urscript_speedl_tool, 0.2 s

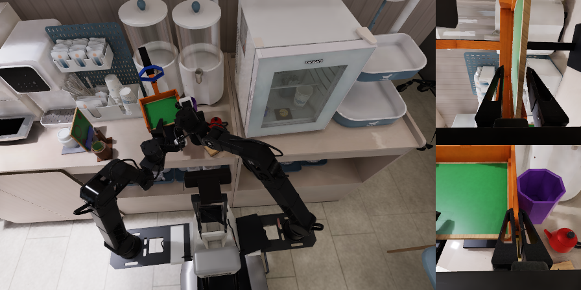R -139 708 575, -35 37 86, 93 1 37, 6. L -230 728 539, 0 1 100, 0 100 -1, 25. Camera 917, -1 86 52, 100 2 0

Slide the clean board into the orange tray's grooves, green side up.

speedl(in_tool([0.000, 0.000, 0.000, 0.00, 0.00, 0.00]), a=5) # right
rq_move(255) # right
speedl(in_tool([0.029, -0.003, -0.071, 0.00, 0.00, 0.00]), a=5) # left
rq_move(190) # left
